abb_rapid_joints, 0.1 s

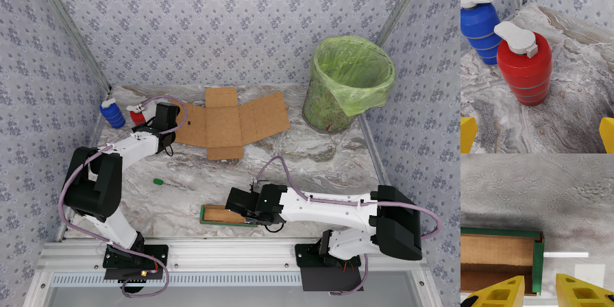R joints 70 82 52 -56 14 71, 118 -87 72, 26 -1 -97, -2 -100 1, 23. L joints -16 100 60 -5 -42 -33, 448 294 120, 69 51 -52, 58 -81 -3, 93. Camera -112 -1 853, 50 0 -87, 0 -100 -1
T_ROB_R: MoveAbsJ [70.4,82.0,52.2,-55.6,13.9,71.1], vmax, fine, tool0;
T_ROB_R: g_MoveTo 22.6;
T_ROB_L: MoveAbsJ [-16.1,100.5,60.2,-5.1,-42.0,-32.7], vmax, fine, tool0;
T_ROB_L: g_MoveTo 92.8;

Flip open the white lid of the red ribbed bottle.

T_ROB_R: g_MoveTo 23.6;
T_ROB_L: MoveAbsJ [-15.0,104.2,60.1,3.9,-47.5,-30.6], vmax, fine, tool0;
T_ROB_L: g_MoveTo 93.0;
